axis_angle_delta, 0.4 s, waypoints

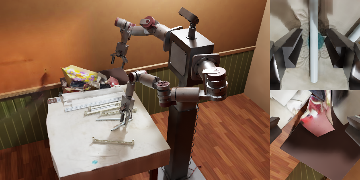R 306 -479 163, 27 -3 -96, 63 -75 20, 82. L 417 25 22, 19 2 -98, 36 -93 5, 31. Camera 868 1472 1321, -28 -77 -56, -94 34 0

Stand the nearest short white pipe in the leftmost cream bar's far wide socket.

right position: 0.0 0.0 0.0
left position: 0.4 0.3 0.1; rotation: 0.59 -0.58 0.56 0.7; gripper: 3.0
